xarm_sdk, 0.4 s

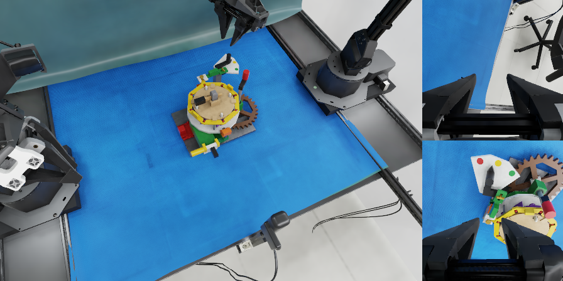R 143 -127 213, -3 20 -98, -92 -38 -5, 27. L -136 275 300, -34 -47 -81, -81 -28 51, 37. Camera -331 135 646, 42 -20 -89, -39 -92 2
right.set_servo_cartesian([142.6, -126.6, 213.2, -177.1, 11.5, -66.8])
right.set_gripper_position(354)
left.set_servo_cartesian([-135.8, 274.7, 300.5, 148.0, -16.5, -60.7])
left.set_gripper_position(487)

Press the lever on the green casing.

right.set_servo_cartesian([153.0, -143.4, 184.3, -179.5, 13.8, -75.0])
right.set_gripper_position(350)
left.set_servo_cartesian([-137.2, 268.3, 298.8, 148.2, -16.7, -60.6])
left.set_gripper_position(499)
